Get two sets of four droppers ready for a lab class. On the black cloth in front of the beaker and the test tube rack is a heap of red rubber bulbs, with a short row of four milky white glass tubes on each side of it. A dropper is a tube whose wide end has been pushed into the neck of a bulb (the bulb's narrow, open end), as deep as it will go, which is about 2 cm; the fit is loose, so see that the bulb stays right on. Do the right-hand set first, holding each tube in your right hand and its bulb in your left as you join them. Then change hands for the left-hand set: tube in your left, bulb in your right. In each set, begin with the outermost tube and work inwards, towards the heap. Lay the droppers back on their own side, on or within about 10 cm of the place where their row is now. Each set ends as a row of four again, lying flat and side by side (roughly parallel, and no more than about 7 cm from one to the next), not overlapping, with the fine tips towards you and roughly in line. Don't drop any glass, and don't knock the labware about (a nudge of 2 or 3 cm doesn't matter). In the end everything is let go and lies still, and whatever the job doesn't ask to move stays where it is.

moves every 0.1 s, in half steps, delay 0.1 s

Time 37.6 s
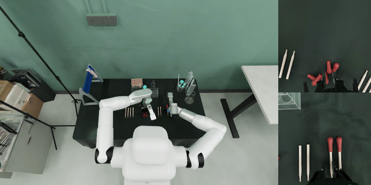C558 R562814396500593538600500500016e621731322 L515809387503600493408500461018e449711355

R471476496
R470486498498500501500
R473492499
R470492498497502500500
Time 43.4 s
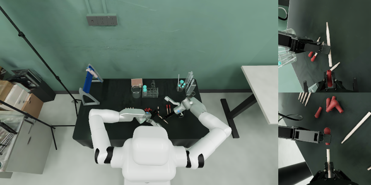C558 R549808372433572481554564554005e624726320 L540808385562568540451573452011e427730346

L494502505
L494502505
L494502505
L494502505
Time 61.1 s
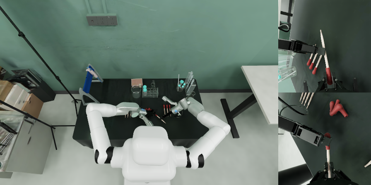C558 R544808372434573481555564554005e622724323 L536808383574565516445572458013e427716350

L503500495
L505500493
L508498494
L506498495
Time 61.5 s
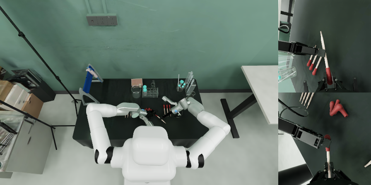C558 R544808372434573481555564554005e622724323 L536808382574565516446573458013e427717350

L505498496
L503500497
L503500497
hold
hold
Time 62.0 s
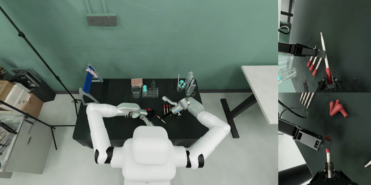C558 R544808372434573481555564554005e622724323 L537808381574565516445573458013e428717350

hold
L508500491
L516500485
L519500482
L516498485
L511498486
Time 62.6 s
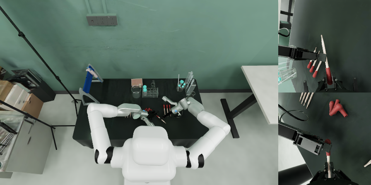C558 R544808372434573481555564554005e622724323 L538809380574565517445573458013e428717350

L508498488
L508498491499502498508
L505498493
L505498493
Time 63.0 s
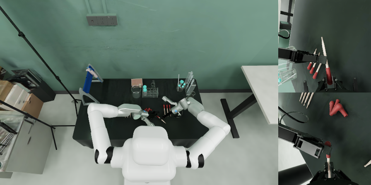C558 R544808372434573481555564554005e622724323 L539809379574565517445573458013e429717350

L505498493
L503498495
L505498496500500500515
L505498496500500500515
L498500501500500500510
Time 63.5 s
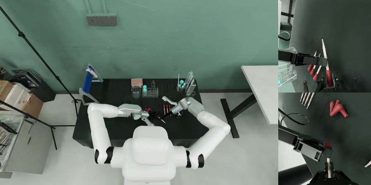C558 R544807372434572481554564554005e622724323 L540808378575565516446573458022e429717350

L490504510
L490504510
L492504509
L492502506
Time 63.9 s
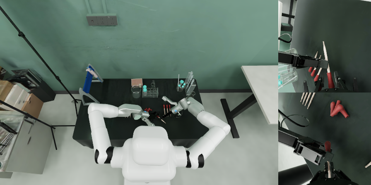C558 R544807372433572481554564554005e622724323 L541808378575565516446573458027e429717350

L489492496
L486482486
R509502505509514498496 L471472487493486501500
R517502512519526495496 L455468495485472504500
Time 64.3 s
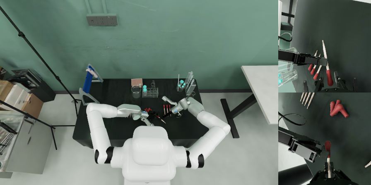C558 R544808373434573484556563554005e623724322 L538806377574565517446572456027e426716349

R520500515521530494496 L448472503483468501500
R515500521519530492496 L449478508483468498500
R511502530520530489496 L448488509483466498489
R511504532518530488496 L451490509483466498489
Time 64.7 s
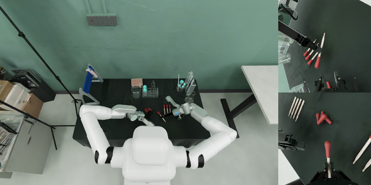C558 R548809378438578509571551549005e629724313 L527803378568569525458565436026e417714345

R505506535517530486496 L452492508485466497492
R505508535517530483496 L452496508485466497500e458518467
R501510536513528481496 L454498507483466495500e459522466
R498512535509526480496 L457498507484464493500
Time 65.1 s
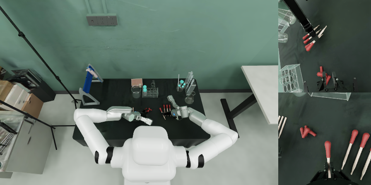C558 R550810387453582532586535537005e630725311 L517802380561572533477557421017e409715339

R495514538507526477496 L459498507487464493500
R494516533503526475496 L459500507488466494500
R491520530498524476496 L462502508488466494500
R493524529494524477496 L462502508488464494500
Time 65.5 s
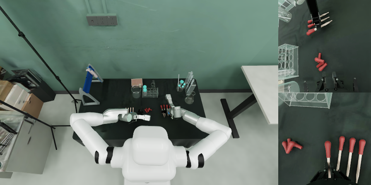C558 R552814394477587542597517519005e624728319 L508802382554573541500549413017e403719334

R492526522491526476496 L464502506488464494500
R493526516490526475496 L464500506488464494500
R489518509494514487496 L465502508488464494500
R489510506 L467502507491464495500
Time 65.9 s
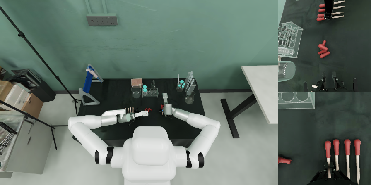C558 R552819398499592539600500501005e614732328 L499803384545576548526540412017e400722329

R500506500 L468502508489464496500
L468504505488464494500
R499500498500500500514 L469502510491464495500
R499498498500500500512 L468504505489466496500
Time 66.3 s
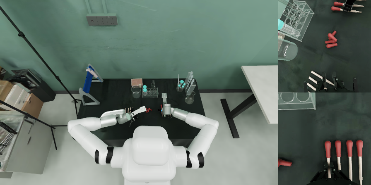C558 R551820399500592539600500500006e613733330 L492804386533579552550532419017e399726326

R497490497500500500509 L469502507488466494500
R498484494 L469502510489464496500e503532485
R489468496 L468504511489464496500e504534486
R481456495 L474506506488464494500
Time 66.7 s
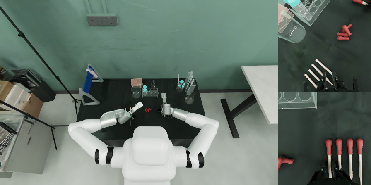C558 R551818397500592539600500500016e613732330 L484805387521583552570525433017e399731324

R477464498498484501506 L475504507488464494500
R480478501496466501506 L479504509489466493500
R494488502494464499500 L478504511489466493500
R498488504493466498500 L476504509487466493500
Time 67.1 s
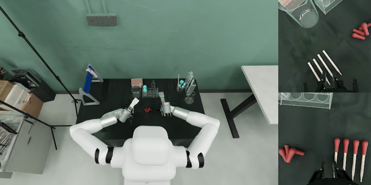C558 R546813396494593536599500516021e613730330 L478806388511587549586516451017e400735322

R495488504495464497500 L475502510488466492500
R494488505496464498500 L475502513488464492500
R493490504496466498500 L475506510488468492500
R497492505496472495500 L480504511492474494500
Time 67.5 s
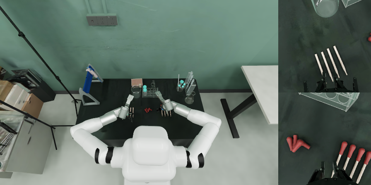C558 R544811396486595529591501541021e614726331 L471808389504591542596508473017e400736322

R495494504497478497500 L485504507493478495500
R494494502499482498500 L489504506495482494500
R496496501497484497500 L492504506495484494500
R496496501497484497500 L491504505495486494500e499486508
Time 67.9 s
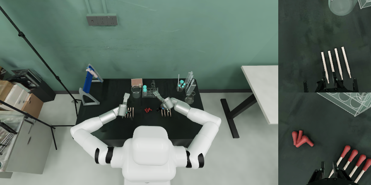C558 R543810396484596525583500555021e613724332 L468809390502593537599503488017e401736323

R497496503497484500500 L489504506496486495500e498482510
R498496501497486500500e493472511 L485502507496486498500
R500496503499494498500e493476511 L488500504497492500500
R502494506 L497498505
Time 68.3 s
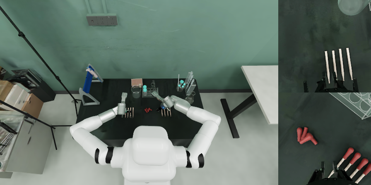C558 R542810396482596521577501563021e612722334 L466810391501594534600500497017e400735324

R501498504 L501496504
L503498503
L501498502
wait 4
R488490502499484498500 L502512506
R478480502497468497500 L500528510
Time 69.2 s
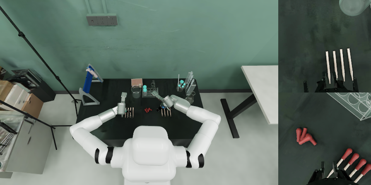C558 R542810396482596520576500565021e611720335 L465810391501594534600500498017e401735324

R481482505499464496500 L502540509
R489490506499464496500e474452521 L504542507497500503500
R491496505497464497500e471448521 L504538507
R495492509501462494500 L505536509
